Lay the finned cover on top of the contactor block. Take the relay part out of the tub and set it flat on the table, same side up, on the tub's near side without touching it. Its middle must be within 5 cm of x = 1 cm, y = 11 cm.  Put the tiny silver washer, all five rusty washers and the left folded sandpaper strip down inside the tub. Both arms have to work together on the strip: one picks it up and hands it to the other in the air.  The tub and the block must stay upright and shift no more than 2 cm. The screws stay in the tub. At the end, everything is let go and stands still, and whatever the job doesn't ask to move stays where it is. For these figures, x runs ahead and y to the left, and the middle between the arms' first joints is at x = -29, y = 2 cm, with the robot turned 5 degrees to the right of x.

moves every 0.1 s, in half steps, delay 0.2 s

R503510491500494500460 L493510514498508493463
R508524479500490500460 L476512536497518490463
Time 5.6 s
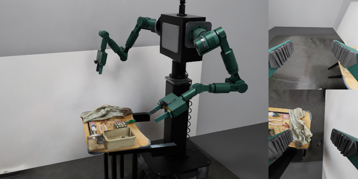C521 R426662788479597490465502594080e475638828 L524660577415540466463499593080e654635626

R515546454502478501460 L460532566491534478472
R522564436503468499463 L447550591487548465483
R528576425503462497474 L441556600487554461494e402528329
R529580421503460499486 L438558603488556459500e362526344
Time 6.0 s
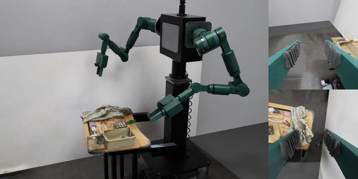C521 R427668781480597489454501589044e478640827 L519667586417552479480508598048e649637612

R530582419503460499495 L438558603486558458500
R528582419503460499500 L438558603486558458500
R528582419501460498500 L438558603485558460500
R530580419501460498500 L436556604487556461500
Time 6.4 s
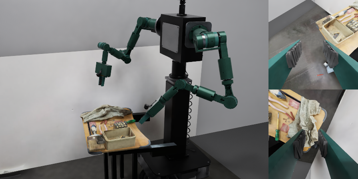C521 R433684765485598486431500572026e482643823 L508682607436576504526516595045e621642584

R530580419503460499500 L438554603488556459500
R529580417502460501500 L439554605488558457500
R529578417502460501500 L440554599489552462500
R529578417503460499500 L443552594490544469500
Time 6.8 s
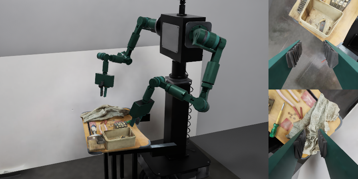C521 R438701748491598483413500549025e484643815 L498697626469594515567510574044e582642583

R528574421501462498500 L447562589495524485500
R528570425501464498500 L446570587499506497500
R522550446502474501500 L463554565
R513528464500484500500 L475532544
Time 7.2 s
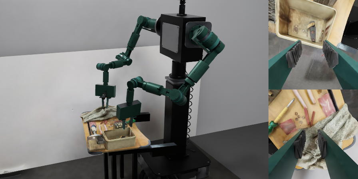C521 R443717732497598483402500522025e484642804 L487712643492599515584499555044e555637598

R509514482500492500500 L485512524
R505506493 L491498514
R505504498 L493494508
R505502498 L493496506
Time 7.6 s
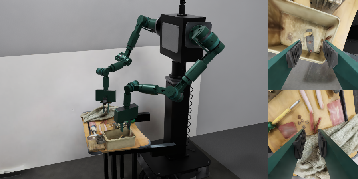C521 R445723726498599483401500512025e484640797 L484719651493599515583498555044e551637608

R504502500 L493496506
R504504500 L496496505
R503502499 L499498504
hold
hold
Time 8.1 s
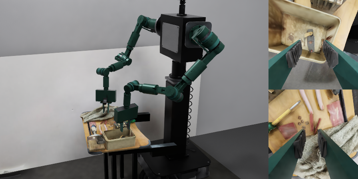C521 R445723726498599483401500512025e484640796 L484719651492599515584498555044e551636608

hold
R499510491 L495516496491498495500
R499518480 L493534491481496489500
R497534467 L493554497488496493500
R495546457500502500500 L495570502
R497548469 L500564500
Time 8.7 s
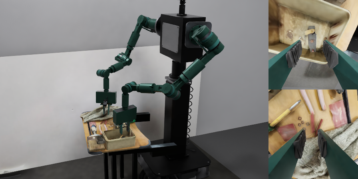C521 R445726723498599484401500512025e484638793 L482723650496600507583499556044e547634614

R498544482 L502550501
R500538494 L499526502
R500530496 L499506504
R499516497498500499476 L500500500498500499475
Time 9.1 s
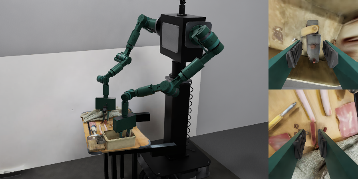C521 R445736718498599484401500513025e483634783 L483736648497600506582499557044e546634622

R498502499500500500476 L500500500498500499475
R500500500500500500484 L499498502500500500483
L499500502500500500491
L500500500500500500492
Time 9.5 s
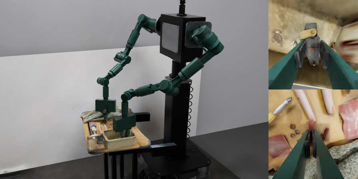C521 R444739718498599484401500512004e482632781 L482736650497600506582499557028e545633623

L500500500500500500492
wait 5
R500484500 L500484500
R500466500 L500468500
R505434498 L501436498
R512408496 L501408498
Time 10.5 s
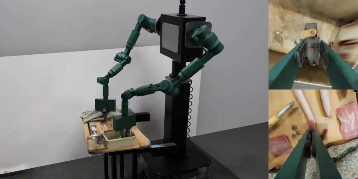C521 R444736717498598483401500512004e483633782 L482734651497600506583499556028e546633622

R520428492503526497498 L525410507500506500490
R523458489505554493498 L548422516500510500490
R530476488505564491498 L581468528500514500490
R530478483505566491498 L601506538500518500490
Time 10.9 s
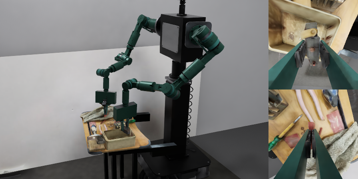C521 R446721716497599484404501527004e485636786 L485716652496600506585500553028e549635613

R535480481506566489498 L609534541499520497490
R536482479504568489498 L600544540498520499490
R538484478503568491498 L564572524500512500490
R538482478505566491498 L526596510
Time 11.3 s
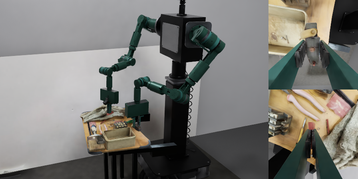C521 R453717713498599490429505571004e492636779 L505717660498600506591499542028e560642611

R538482478506566489498 L508578501
R537482480506568489498e514484469 L504550501
R537482480506568489498e509486476 L501534503
R536482479505566491498 L499526502
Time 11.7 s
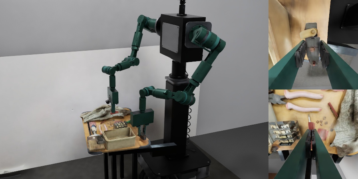C521 R460714709500600494468506595004e499635771 L511733660498600505591499540028e566645613

R536482479503564491498 L500514500500500500514
R535484481503560491498 L501502503500500500514
R525488486503542493498e496492492 L500480500500500500510
R517492489501526496498e485498505 L500462500
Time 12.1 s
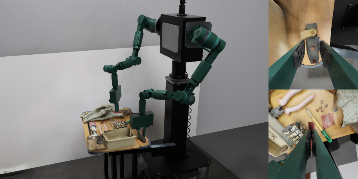C521 R468710704505600496524502597004e502631765 L511738661498600506592500540036e566645614

R503498499503512499498 L493428508500498500487
L485398518502498501487
L460406549516474514493
Re482504515 L442426575528448528500
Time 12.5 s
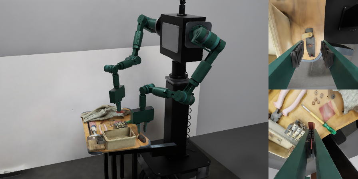C521 R471709703508600497541500591004e502630764 L511726663498600507592499539033e566645614

Re477504517 L437440588531442531500
L435444595531444531500
L432446596529446530500
L433448593530448528500
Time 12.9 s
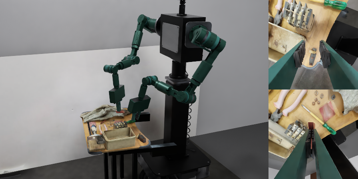C521 R471709703508600497541500591004e499630766 L500712675478596518575505566030e569647617

Re477502515 L453462568522464521500
Re475502514 L472476545512478513500
L488488521504490506500e492496505
L498496506e489498489
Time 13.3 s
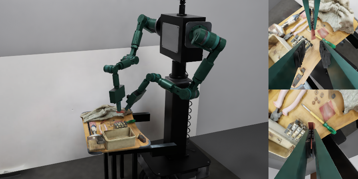C521 R471709703508600497541500591003e498630766 L486700696450583525544500590030e576648631

hold
hold
hold
hold
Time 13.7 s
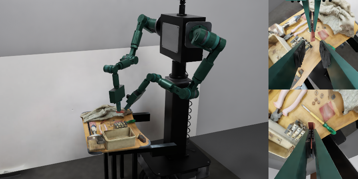C521 R471709703508600497541499591003e497630767 L485701697449583523542500591030e575648632

hold
hold
L490514505500500500494
L482530508502500501494
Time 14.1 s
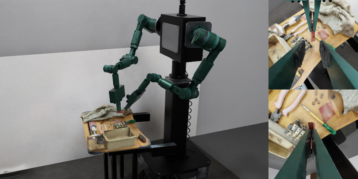C521 R471709703508600497541499591003e496630767 L485701697449583523542500591030e575648632

L479534509
L479532511e467488496
L486516508500500500475e468490488
L494504500498500499475
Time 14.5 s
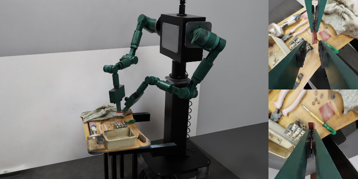C521 R471709703508600497541499591003e496630767 L482706698448582524541500591025e573647633

L501502498498500499484
L500500500500500500495
hold
hold
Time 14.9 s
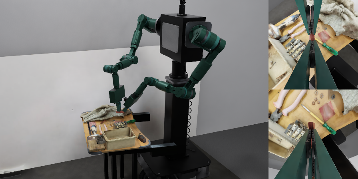C521 R471709703508600497541499591003e496630767 L480707699448582524542500591000e569646632

L500500500500500500506
L500500500500500500506
L500500500500500500506
L500500500500500500505e492498493
Le492498493
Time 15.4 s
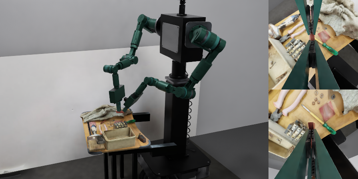C521 R471709703508600497541499591003e496630767 L480707699448582524542500591001e569646632

hold
hold
hold
L500500500500500500519
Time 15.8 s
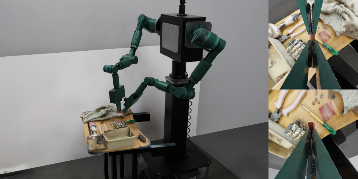C521 R471709703508600497541499591003e496630767 L480707699448582524541500591002e568646631

L500498500500500500519
L499510502500500500511
L497520503
L497512501500500500478e483494487
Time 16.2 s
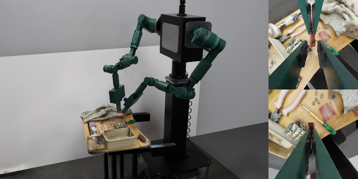C521 R471709703508600497541499591003e496630767 L480708699448582524541500591021e568646631

L500502500500500500478e481494482
L498498499500500500486
hold
hold
